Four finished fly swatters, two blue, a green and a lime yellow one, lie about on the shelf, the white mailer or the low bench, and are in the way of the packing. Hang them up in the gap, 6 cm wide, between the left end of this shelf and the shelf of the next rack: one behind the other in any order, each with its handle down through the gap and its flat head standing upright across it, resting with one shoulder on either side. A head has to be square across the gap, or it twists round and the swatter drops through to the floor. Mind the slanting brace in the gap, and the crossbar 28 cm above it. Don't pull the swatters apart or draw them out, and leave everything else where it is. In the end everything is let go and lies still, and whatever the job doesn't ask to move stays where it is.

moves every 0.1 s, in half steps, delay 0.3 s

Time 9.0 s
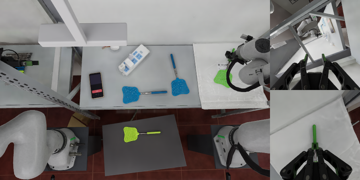C576 R651768369510597524592500461012e645618289 L374721341600500501500591542059e331644252

R500462500 L524508502
R496436496498498498490 L524510502
R499414490496494496490 L526510504
R484400477495482494490 L526512506502494502500
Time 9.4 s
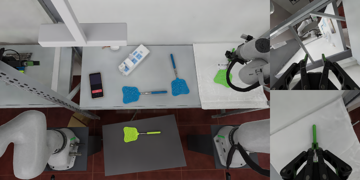C576 R650767370509596525592502460012e644617287 L376721340600499499501591542059e331644253

R469392463495472490490 L527512508502494502500
R440404447491454485490 L527510508502494502500
R417416435490440479490 L527508510504494502500
R386438427488420475490 L529506510504494502500
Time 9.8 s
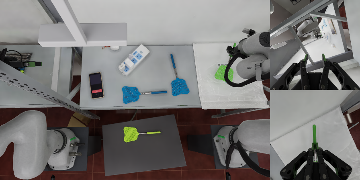C576 R646754372508596526595501468012e642612278 L378722339600499499502591541059e331644253

R364454423486408471490 L529506512504492502500
R348470422484396469490 L529506512504492502500
R342478423485390467490 L529506512504492502500
R339482427485386467490 L529504512504492502500
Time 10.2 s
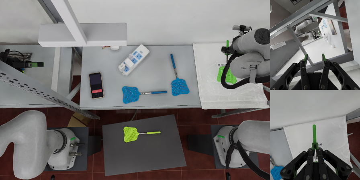C576 R626746366509596526599489507012e635608266 L381723339600499498502591541059e331644253

R341484429485384465490 L529504512504492500500
R343484433485384463490 L529504512504492500500
R344484441485382463490 L529504512504492502500
R341482451487382463490 L529504512504492502500
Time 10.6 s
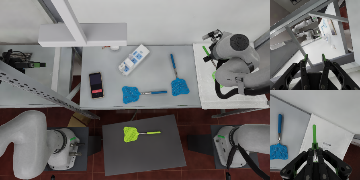C576 R598744357508596525577478560012e629607261 L383724339600499498502591540059e331644253

R339484455485382463490 L529504514504492502500
R333490458485382463490 L529504512504492502500
R329496460483382463490 L529504512504492502500
R326500462481382462490 L529504512504492502500
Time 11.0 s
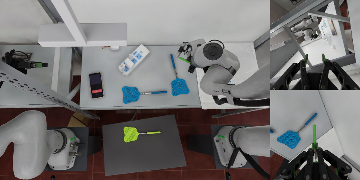C576 R575741349510596526532472590012e625608260 L385724339600499498502591540059e331644253

R325502462481382462490 L529504512504492502500
R320502463479382464490 L529504512504492502500
R316502463479382464490 L531506513504492502500
R314502463479382464490 L537506511504492502500
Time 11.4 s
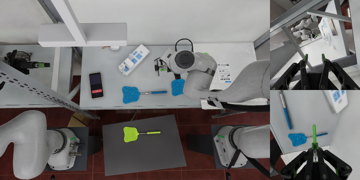C576 R549740341511596527471477593012e620610266 L388725339600499498502591541059e331644254

R312502463479384464490 L543504512504492502500
R312502463479384462490 L561504511504492502500
R311502461477384462490 L575502512504492502500
R309502460477384464490 L598502510504492502500
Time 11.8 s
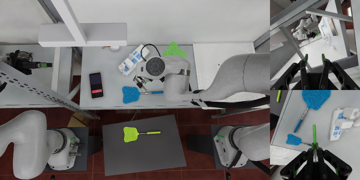C576 R522738334512595528420492560012e611617278 L391726340600499499502591541059e332644254

R309504460475384464490 L614502509504492502500
R316504465477390464490 L622504506504492502500
R326504466477396466490 L624504504502494504500
R350504472478412470490 L616506503502494504500
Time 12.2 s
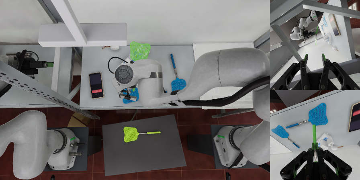C576 R491737325513595529401514498012e594631287 L405725341600498499502591542059e332643256

R369504477480424474490 L606506503502494504500
R405504486484442479490 L588506503502492504500
R430504494485458485490 L576506504502492504500
R458502501487472489490 L556506503502492504500
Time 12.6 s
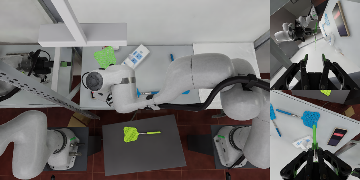C576 R472737320513595529413525458012e580645288 L419725341600498499502591541059e333642258

R476500504491482491490 L544504504502492502500
R490496505493488493490 L530504504502492502500
R496494504494492496490 L520504506502492502500
R500494502494494496490 L516504505504492502500
